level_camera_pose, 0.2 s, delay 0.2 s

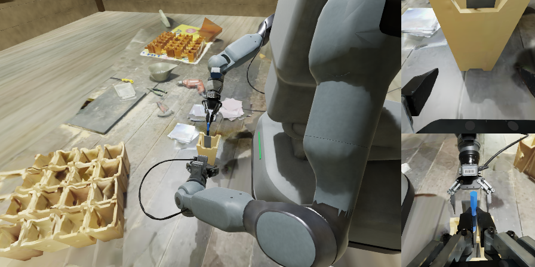R 34 550 610, -17 57 -81, -98 -1 19, 7. L 18 716 529, 17 51 84, 98 1 -20, 101. Camera 809, 0 70 71, 100 0 0
R509638402483557419402499519007 L505679382517551584598501480101

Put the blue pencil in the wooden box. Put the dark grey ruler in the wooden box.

R509654402483557420402499520000
